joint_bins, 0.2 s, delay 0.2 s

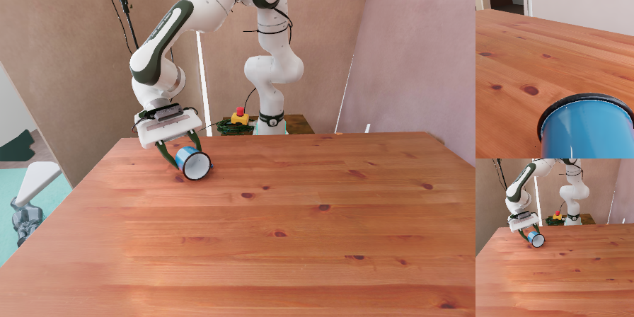R joints -21 15 -38 -126 72 107 -91, 443 -324 38, 66 48 -57, 58 -82 -2, 78. Camera 1008 -178 413, -83 0 -55, 3 100 -4

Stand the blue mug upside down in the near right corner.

131 127 125 139 102 127 167 115
